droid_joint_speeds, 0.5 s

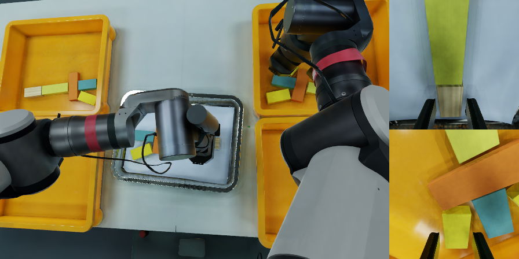R joints -64 -39 28 -34 -60 64 37, 459 -325 20, 9 11 -99, -77 64 0, 37. L joints -70 6 -71 -70 44 73 -76, 240 -123 26, -1 -14 -99, 100 -8 1, 35. Camera 154 -198 720, 17 16 -97, 3 -99 -15

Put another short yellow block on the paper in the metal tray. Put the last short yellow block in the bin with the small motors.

[0.06, -0.08, 0.00, -0.23, 0.00, 0.10, 0.12, 0.35, -0.03, 0.09, 0.03, -0.23, 0.03, 0.14, -0.12, 0.36]
